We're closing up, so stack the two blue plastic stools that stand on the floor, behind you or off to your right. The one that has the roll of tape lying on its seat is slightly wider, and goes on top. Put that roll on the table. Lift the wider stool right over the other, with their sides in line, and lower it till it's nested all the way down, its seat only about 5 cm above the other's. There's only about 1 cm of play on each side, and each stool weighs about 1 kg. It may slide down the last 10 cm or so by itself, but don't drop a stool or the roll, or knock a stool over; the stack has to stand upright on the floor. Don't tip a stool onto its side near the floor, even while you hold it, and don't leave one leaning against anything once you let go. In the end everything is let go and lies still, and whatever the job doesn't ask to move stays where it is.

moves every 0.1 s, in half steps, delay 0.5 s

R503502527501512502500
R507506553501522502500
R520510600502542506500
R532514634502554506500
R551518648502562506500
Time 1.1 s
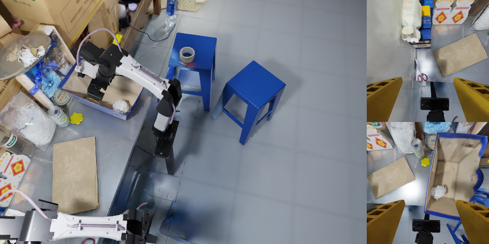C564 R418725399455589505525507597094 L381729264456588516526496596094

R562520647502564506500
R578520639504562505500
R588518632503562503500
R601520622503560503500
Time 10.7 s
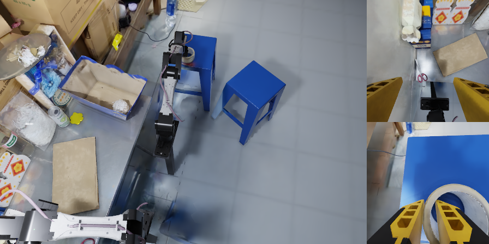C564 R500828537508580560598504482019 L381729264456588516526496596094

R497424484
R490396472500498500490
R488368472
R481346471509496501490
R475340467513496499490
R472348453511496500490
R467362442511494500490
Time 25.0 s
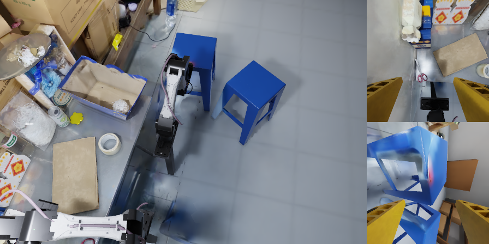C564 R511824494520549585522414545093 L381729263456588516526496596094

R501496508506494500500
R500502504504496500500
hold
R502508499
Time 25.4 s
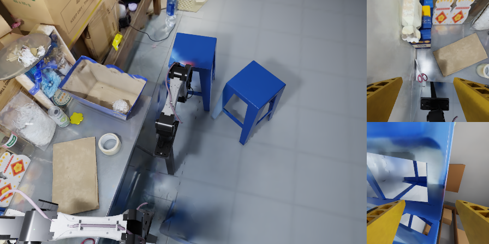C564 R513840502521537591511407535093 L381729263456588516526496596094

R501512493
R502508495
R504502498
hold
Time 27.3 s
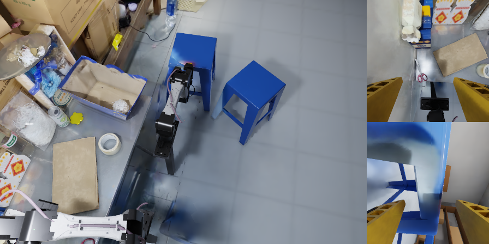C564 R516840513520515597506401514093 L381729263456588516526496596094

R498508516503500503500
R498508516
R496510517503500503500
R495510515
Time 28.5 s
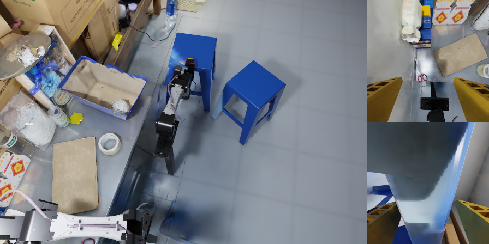C564 R518840523520503598503400502093 L381729263456588516526496596094

hold
hold
R497502499500500500460
R497502499500500500460
R498502501500500500460
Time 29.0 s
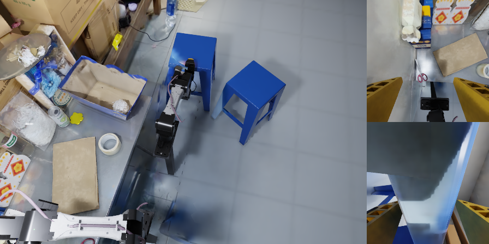C564 R518840523520504598504400503093 L381729263456588516526496596094

R498500501500500500460
R498496501502500499460
R498498501502500499460
R498498501500500500460
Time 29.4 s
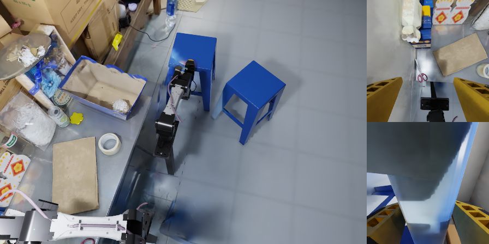C564 R518841523520504598505400503063 L381729263456588516526496596094

R498492501
R498486501
R498470501
R498454501
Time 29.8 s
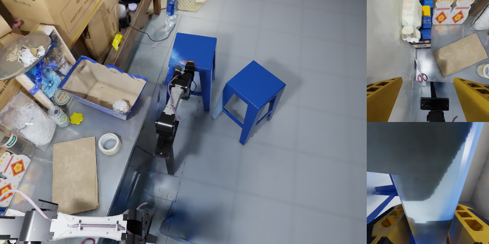C564 R518841523520504598505400503048 L381729263456588516526496596094

R499430503
R501404513
R503378516
R502356521507500497490
R504368524512500497490
R506382530518500497490
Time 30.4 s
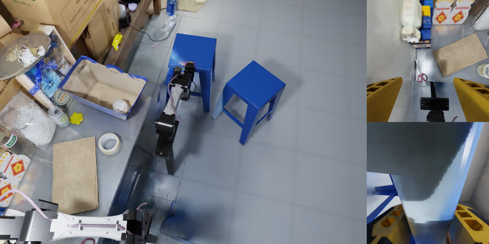C564 R518840521520506598505400505048 L381729263456588516526496596094

R507390532520500496490
R505390533522500495490
R507390532522500495490
R505392533522500495490
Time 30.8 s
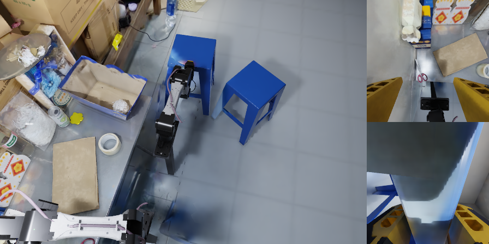C564 R517836519520513597506401512048 L381729263456588516526496596094

R508394534522500495490
R508396534522500495490
R508400534522500495490
R507404532522500495490
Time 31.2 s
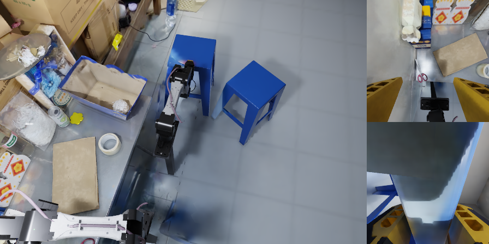C564 R517835519520514597507401513048 L381729263456588516526496596094

R506412530522500495490
R505426526517498495490
R503448518514498496490
R502476510506498498490
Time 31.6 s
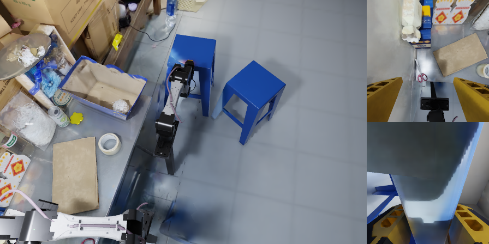C564 R517834519520515597507401514048 L381729263456588516526496596094

hold
R500512500
R500510500
R500508500
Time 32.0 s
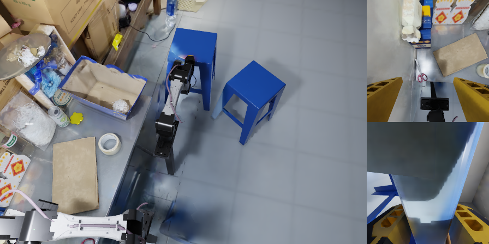C564 R518824522521508598505400507048 L381729263456588516526496596094

R500508500
R500508500
R500506500
R500506500
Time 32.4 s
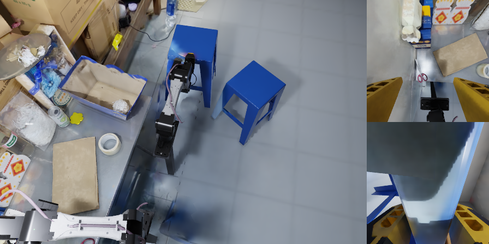C564 R518821523521506598505400505048 L381729263456588516526496596094

R502508499
R501510497
R501510497
R500512496
R502512495
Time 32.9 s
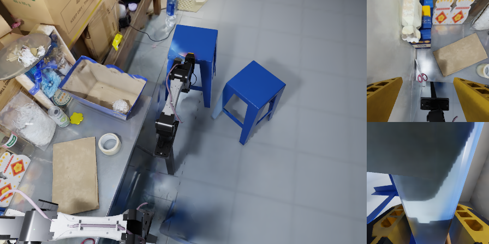C564 R518821523521506598505400505048 L381729263456588516526496596094

R502512495
R500488496
R498462496
R500416496501502502490
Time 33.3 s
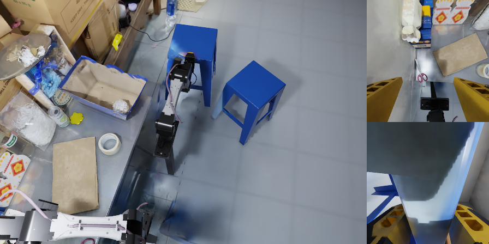C564 R518821524520505598504400504048 L381729263456588516526496596094

R500364496
R503314503509502501490
R506276510517502499490
R506264510521502498490
R503276503519502499490
R502300495513502501490
R499326487508502503490
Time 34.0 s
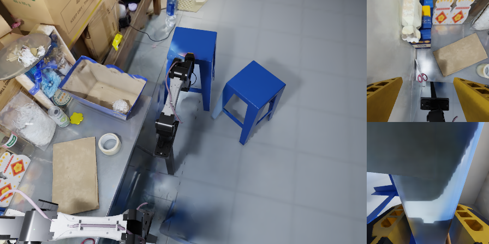C564 R517816521520514597507401513048 L381729263456588516526496596094

R499342483504502505490
R499342483504502505490
R499332483508502503490
R500316485512502502490
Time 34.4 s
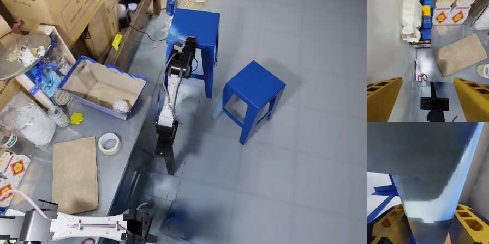C564 R518781526520505598504400504048 L381729263456588516526496596094

R499296487516502502490
R501274493522502500490
R501256493528502499490
R502246488530504498490
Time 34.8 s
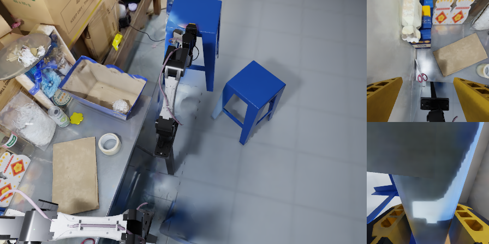C564 R518765526520509598506400508048 L381729263456588516526496596094

R511250480530504498490
R521262474527506497490
R551294461525512498490
R579322450521518498490
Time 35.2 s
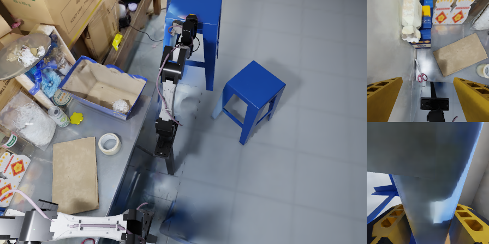C564 R518749526519515597507401514048 L381729263456588516526496596094

R611362434519524499490
R631388423516528497490
R637408414516530497490
R631414410516528497490
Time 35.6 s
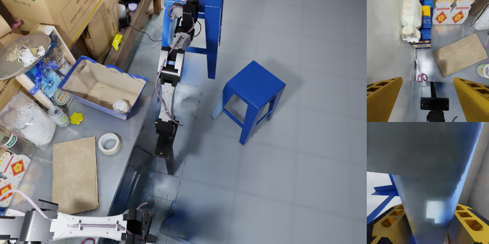C564 R519724527519511597507401510048 L381729263456588516526496596094

R620412404516528497490
R610412400516526496490
R600414393516524496490
R597420390516524496490
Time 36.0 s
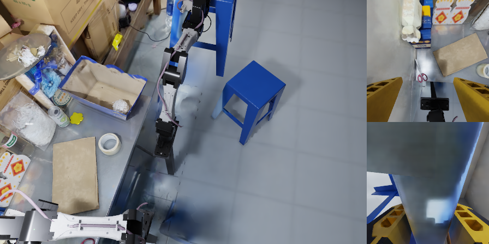C564 R535714522529509595508401508048 L381729263456588516526496596094

R593430385514522496490
R588444385512522497490
R582458385510522498490
R576468388508522499490
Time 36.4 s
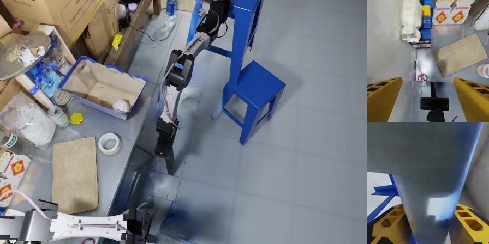C564 R561712508546509589508400505048 L381729263456588516526496596094

R567478391506520500490
R559484393506518500490
R550488397507516497490
R541488400507516497490
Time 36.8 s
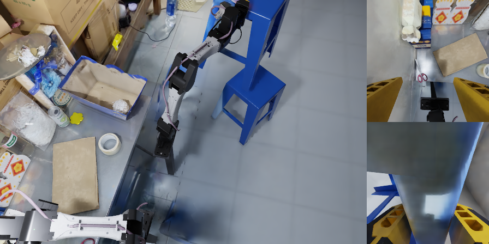C564 R578707494556505582507400501048 L381729263456588516526496596094

R531488409507514497490
R523486416507512497490
R504476442507506497490
R488466466507502497490
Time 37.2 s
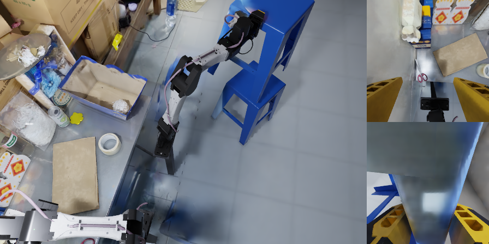C564 R593710478567506574508400501048 L381729263456588516526496596094

R477458481508498494490
R471454488508496494490
R469456489508496494490
R473458487507498497490
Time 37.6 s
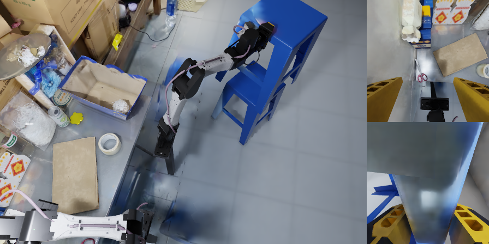C564 R603715465574506567508400500048 L381729263456588516526496596094

R478460490507498497490
R487470495506500498490
R493488499
R501506502
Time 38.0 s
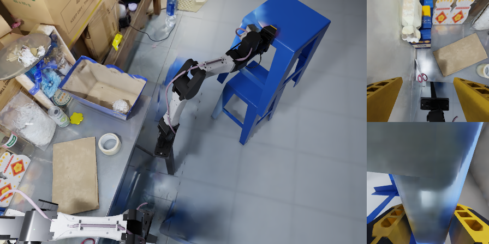C564 R604715462574506567508400500048 L381729263456588516526496596094

R504518505
R504520505
R504520505
R504518505
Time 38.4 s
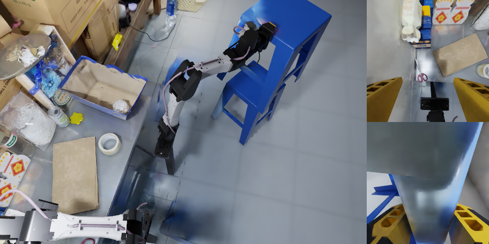C564 R601709461574501567505400496048 L381729263456588516526496596094

R506516504
R505514502
R505512502
R505512502
R511520500
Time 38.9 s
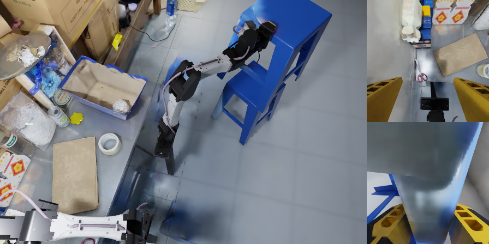C564 R600708461574501568505400496048 L381729263456588516526496596094

R516528497494500502490
R514540498493500503490
R514550498492502506490
R515570500492502506490
R517580499493502503490
R515584500494502502490
R516590502494500502490
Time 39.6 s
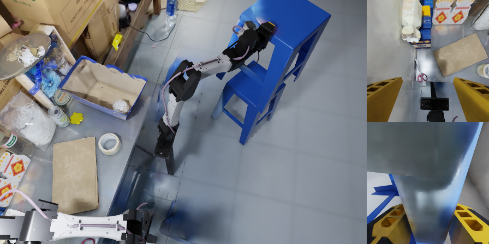C564 R600709461574502568506400496048 L381729263456588516526496596094

R516594502494500502490
R516596502494500502490
R515598500493502505490
R513596501493502503490
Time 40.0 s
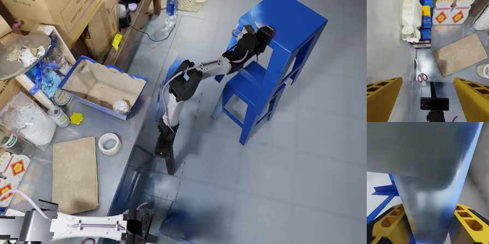C564 R600716461574504568507400497048 L381729263456588516526496596094

R513594501
R513592501
R512592502496500502490
R509592501
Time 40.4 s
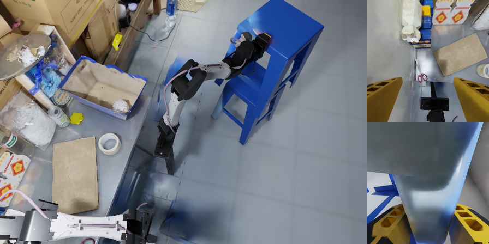C564 R600727461574503568507400497048 L381729263456588516526496596094

R509594501
R509596501495502504490
R509598501495502504490
R507598501
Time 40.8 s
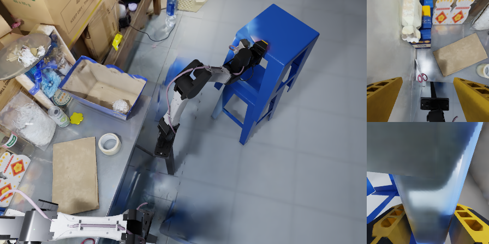C564 R600737461574503568506400497048 L381729263456588516526496596094

R506598500495500504490
R504598500
R504596500
R503596501
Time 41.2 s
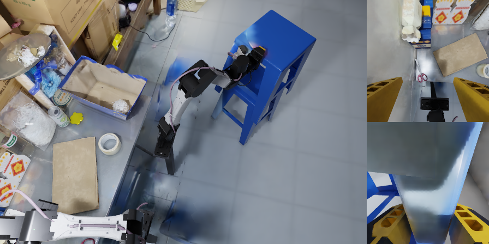C564 R601747461574501568505400496048 L381729263456588516526496596094

R502598499495500504490
R502598499
R500600500
R500600500
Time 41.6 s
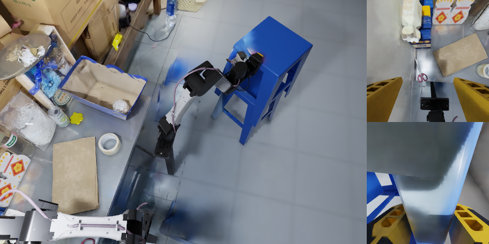C564 R601758462574501568505400496048 L381729263456588516526496596094

R500604500497500503490
R501606502
R504608505
R508604510
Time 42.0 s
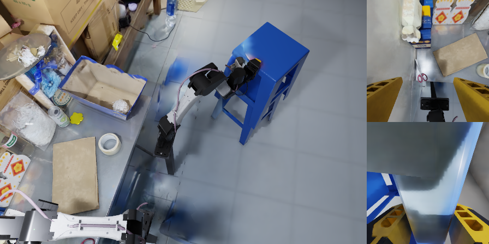C564 R602769462574500567504400496048 L381729263456588516526496596094

R512594512
R512584512
R512578512502500495490
R511580511502500495490
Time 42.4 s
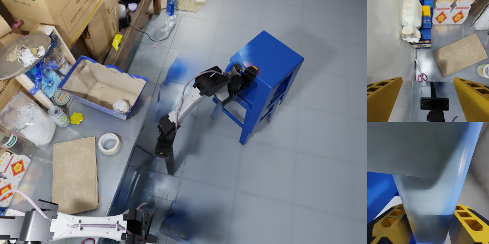C564 R601784461574502567506400497048 L381729263456588516526496596094

R510578509
R507576506
R503560503
R502542504
